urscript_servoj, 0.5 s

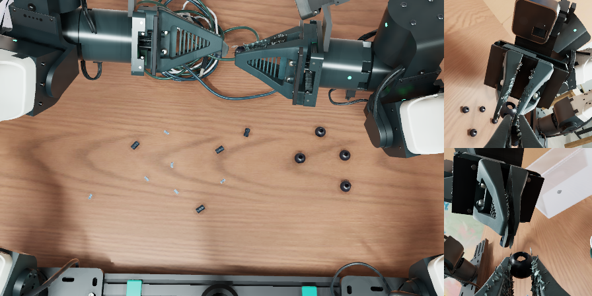R joints 15 96 26 62 -69 28, 271 -24 188, 12 99 -4, 82 -12 -57, 14. L joints -15 88 39 22 72 -26, 278 16 207, 3 -99 -15, -62 -14 77, 6. Camera -8 -9 685, 32 2 -95, 3 -100 -1
servoj([0.2654, 1.6690, 0.4615, 1.0871, -1.2105, 0.4915]) # right
rq_move(216) # right
servoj([-0.2672, 1.5310, 0.6755, 0.3842, 1.2522, -0.4495]) # left
rq_move(239) # left

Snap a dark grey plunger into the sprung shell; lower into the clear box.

servoj([0.3607, 1.6738, 0.4682, 1.0843, -1.1988, 0.5056]) # right
rq_move(235) # right
servoj([-0.2636, 1.5300, 0.6609, 0.4663, 1.2642, -0.5695]) # left
rq_move(255) # left
